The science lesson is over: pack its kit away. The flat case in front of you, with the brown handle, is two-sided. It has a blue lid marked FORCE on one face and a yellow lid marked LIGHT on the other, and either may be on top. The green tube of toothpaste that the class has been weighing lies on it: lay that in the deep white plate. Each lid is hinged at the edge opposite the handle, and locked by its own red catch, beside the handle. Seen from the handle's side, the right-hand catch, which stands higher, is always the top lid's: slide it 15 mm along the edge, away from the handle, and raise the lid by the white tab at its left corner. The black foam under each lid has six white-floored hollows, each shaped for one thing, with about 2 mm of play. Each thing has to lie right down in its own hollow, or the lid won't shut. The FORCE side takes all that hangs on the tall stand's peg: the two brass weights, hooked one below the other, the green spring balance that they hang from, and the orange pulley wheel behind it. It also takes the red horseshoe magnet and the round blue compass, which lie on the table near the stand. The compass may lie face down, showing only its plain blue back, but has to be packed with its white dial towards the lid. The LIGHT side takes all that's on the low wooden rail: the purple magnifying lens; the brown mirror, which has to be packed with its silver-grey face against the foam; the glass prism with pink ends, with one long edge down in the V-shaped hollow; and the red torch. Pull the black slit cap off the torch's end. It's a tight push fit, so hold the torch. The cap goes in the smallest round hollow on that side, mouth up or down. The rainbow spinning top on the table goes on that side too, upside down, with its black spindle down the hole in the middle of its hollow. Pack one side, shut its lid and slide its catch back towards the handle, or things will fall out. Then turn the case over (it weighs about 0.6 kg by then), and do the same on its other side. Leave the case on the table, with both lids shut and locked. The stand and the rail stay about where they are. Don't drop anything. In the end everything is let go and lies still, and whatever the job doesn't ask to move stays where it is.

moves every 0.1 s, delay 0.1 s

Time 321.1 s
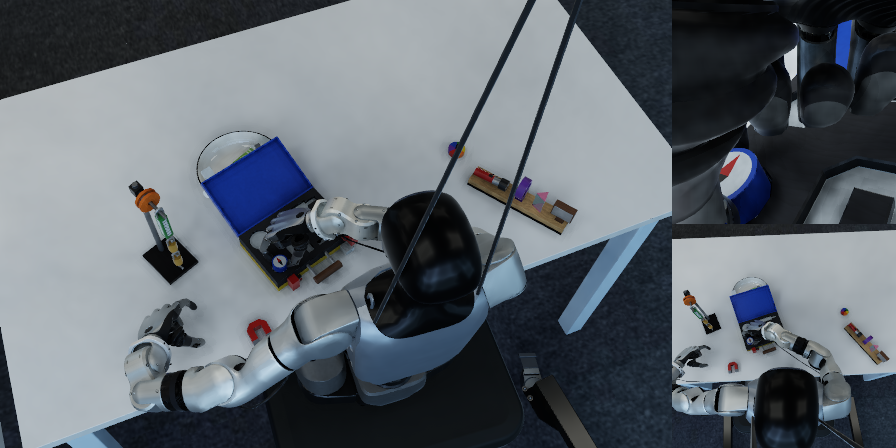C559 R473807421475571434406500535028e544775418 L434811388568571517472504596060e455771350

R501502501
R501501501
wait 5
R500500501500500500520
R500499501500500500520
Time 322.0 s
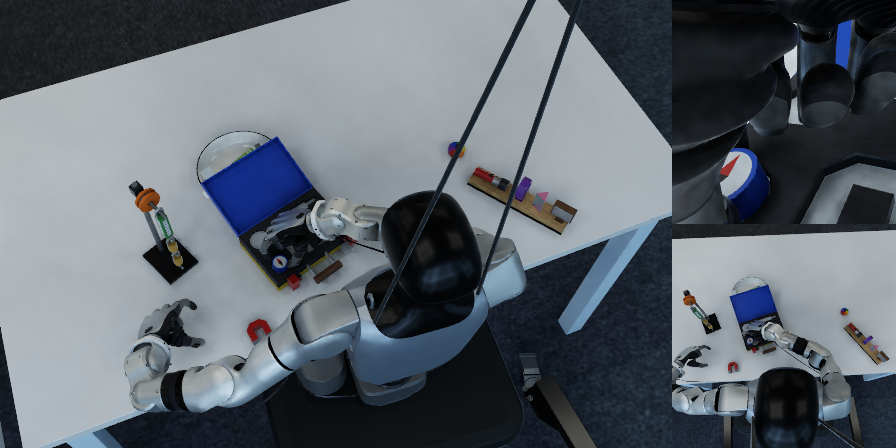C559 R473808421475571434406500535028e544775418 L434811388568571517472504596060e455771350

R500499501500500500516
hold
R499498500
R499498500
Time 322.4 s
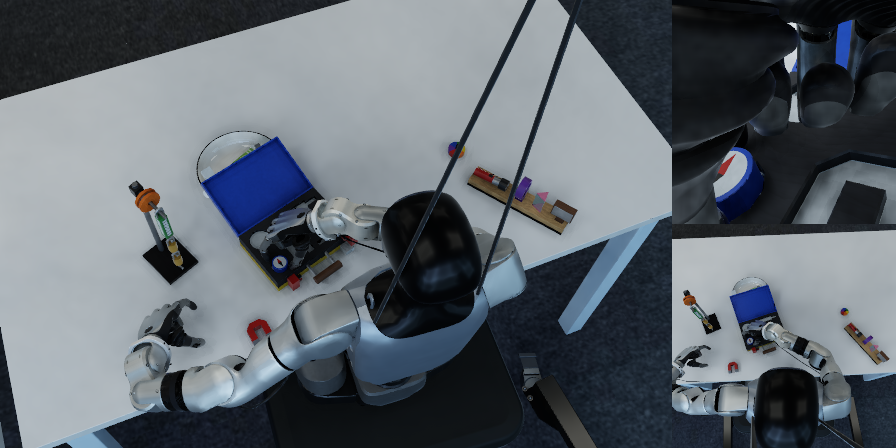C559 R473808421476571434406500535040e545775418 L434811388568571517472504596060e456771349

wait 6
L514496496500499499500
L528492492
L535484496502498500500
L530481504504499502500
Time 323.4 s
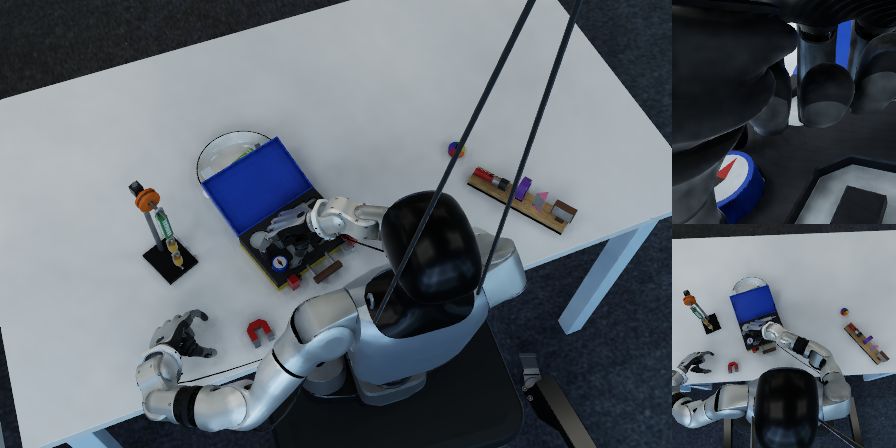C559 R473808421475571434406500535040e545775418 L441812384570570515471508595060e462773340

L525486504504498502500
L521492502503498502500
L516495499
L512500500
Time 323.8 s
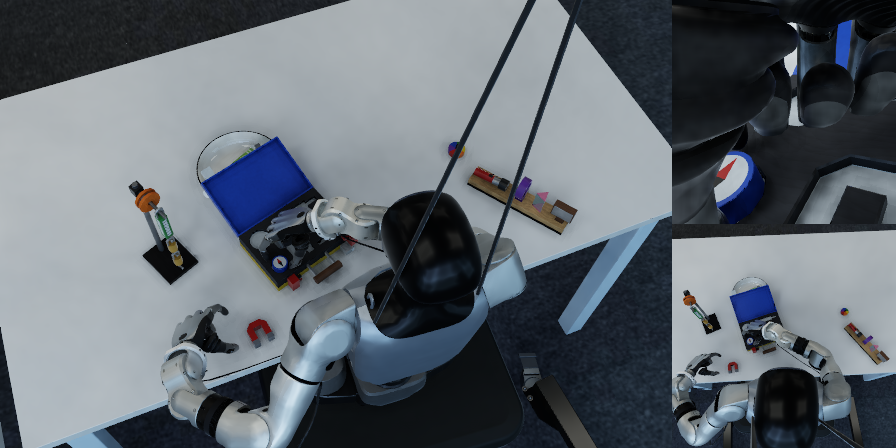C559 R473808421475571434406500535040e545775418 L450808384569570519470504595060e470774331

L508503501
L507505501
L507506499
L508506499
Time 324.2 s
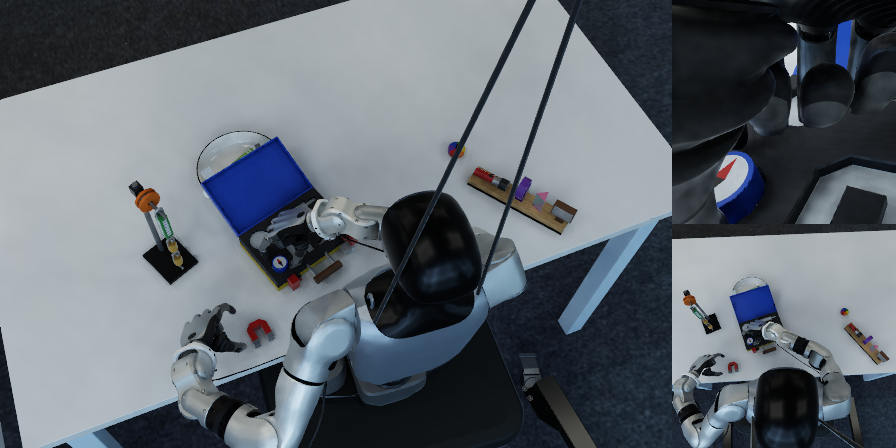C559 R473808421475571434406500535040e545775418 L453809385568571520469503595060e473775330

L508506499
L507506499
L505505499
L503503498
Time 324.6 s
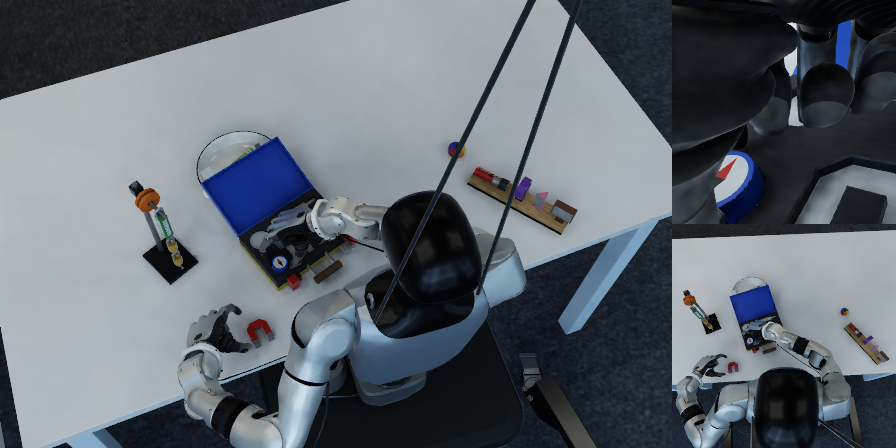C559 R473808421475571434406500535040e545775418 L455810386568571520469503595060e475776330

L502501498
L502501499
L501501498
L501501498
hold
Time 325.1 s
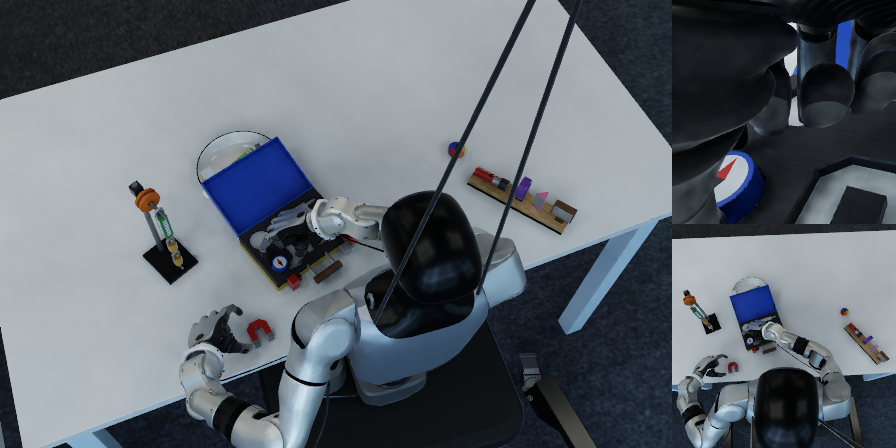C559 R473808421475571434406500535040e545775418 L456811385568571520469503595060e475776330

hold
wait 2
L504504501
L506507502500501499500
L506507502
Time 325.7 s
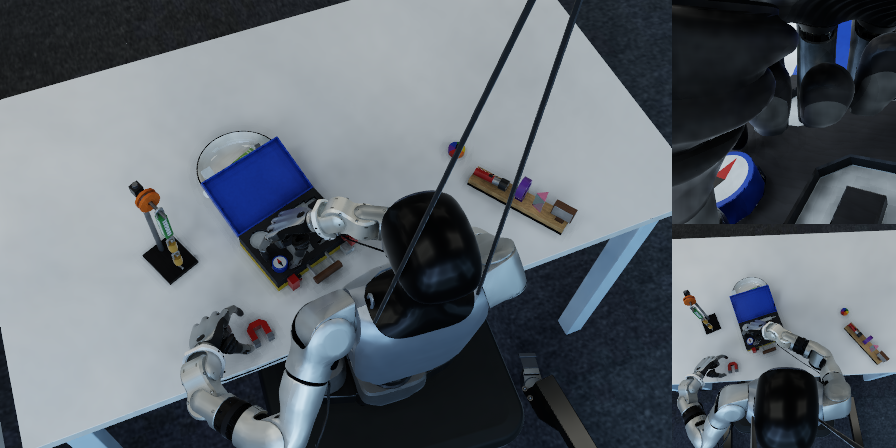C559 R473808421475571434406500535040e545775418 L457811385568571520469503595061e476776330

L505507502
L506507502
L506506502
L505506502
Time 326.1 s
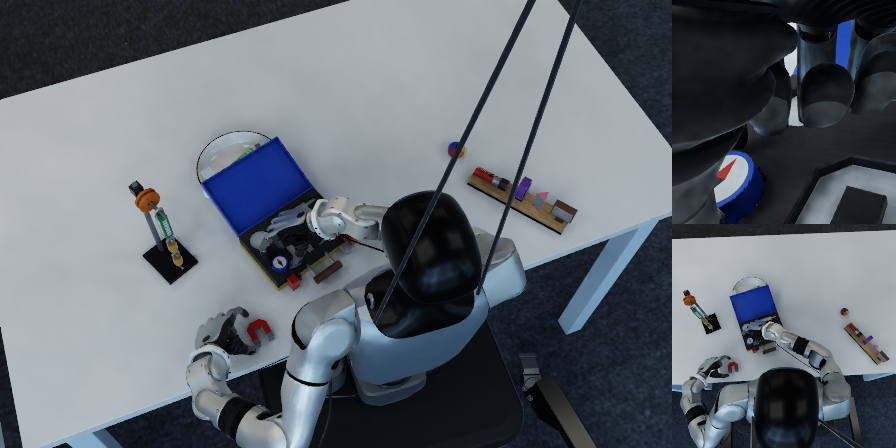C559 R473808421475571434406500535040e545775418 L459814386569570519470504595061e477777330

L505505503
L505505503
L504503502
L502501502
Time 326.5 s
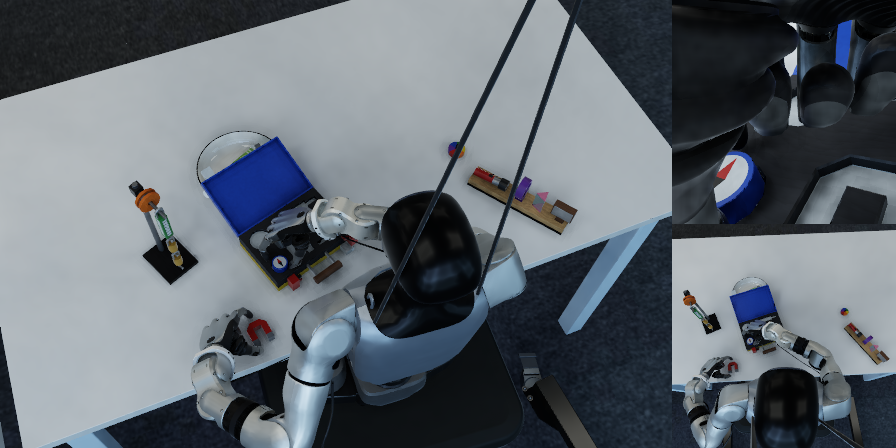C559 R473808421475571434406500535040e545775418 L460816386569570519470504595061e478778331

L501500502500501501460
L501500501500501500460
L501500501500501500460
L501500501500500500460
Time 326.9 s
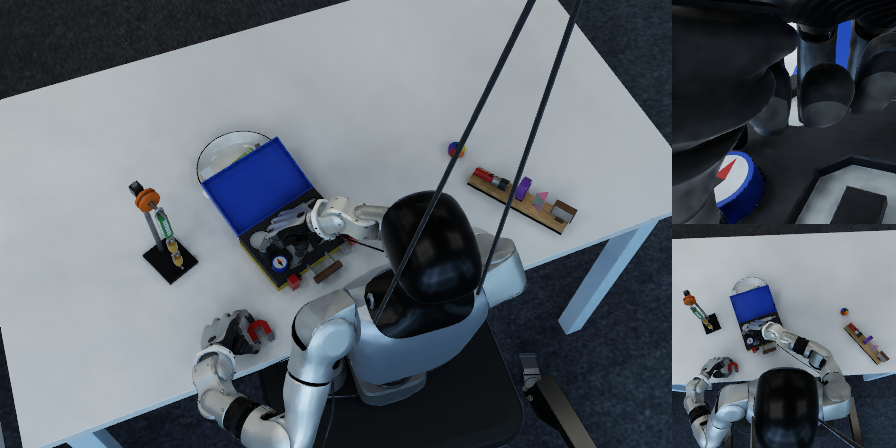C559 R473808421475571434406500535040e545775418 L460816386568571518470504595044e478778331

L500500501500500500460
hold
hold
hold
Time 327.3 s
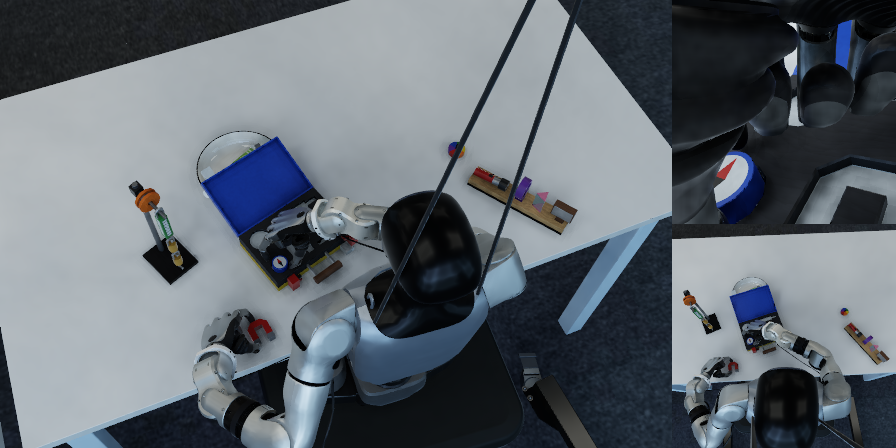C559 R473808421475571434406500535040e545775418 L461816387569570519470504595044e478778331

hold
R500496500
R500492499
R500488499
R500487499
R502484498 L500495500
R505482496 L500489500
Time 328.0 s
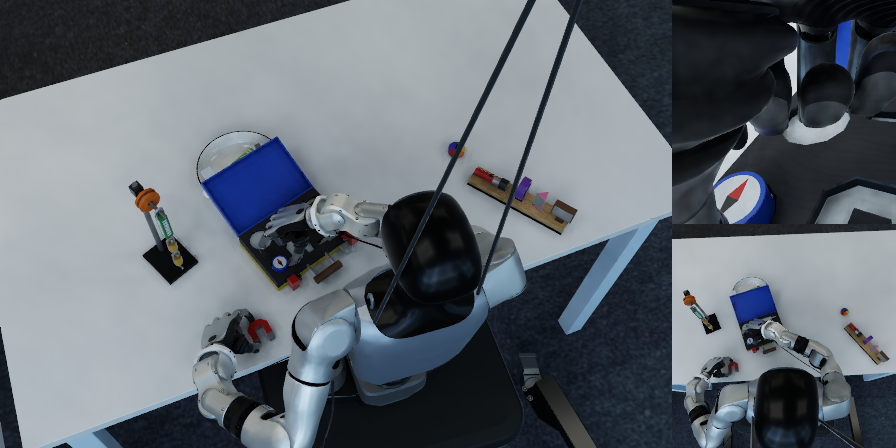C559 R473804421476571434406500535040e545774419 L460816387568571518470504595044e478778331

R514482494502498503500 L501480502
R521483492503496506500 L501473505
R528488490505493509500 L506471516502498500490
R530491490506491510500 L510471525502497500490
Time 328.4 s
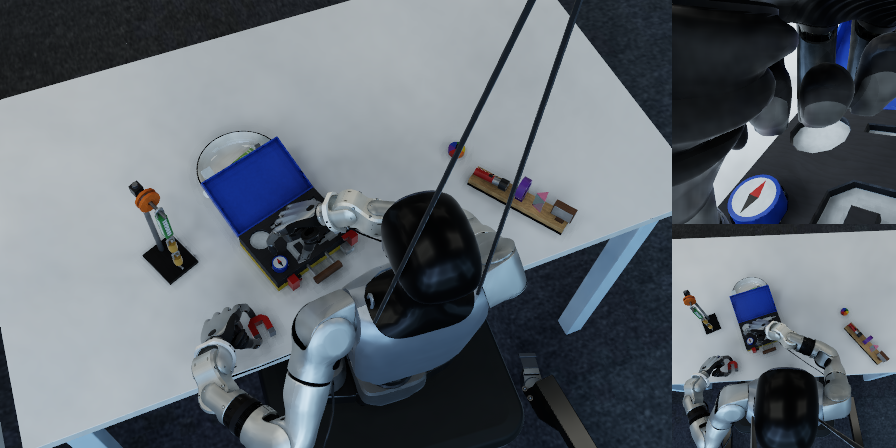C559 R478799419475571435405496532040e551775420 L461810388569571517471505596044e478777329

R527494491506491510500 L511475527501496500490
R525494491506491510500 L514480529500496500490
R524495491506491510500 L517484532500496499490
R526495491506492510500 L518485535500496500490
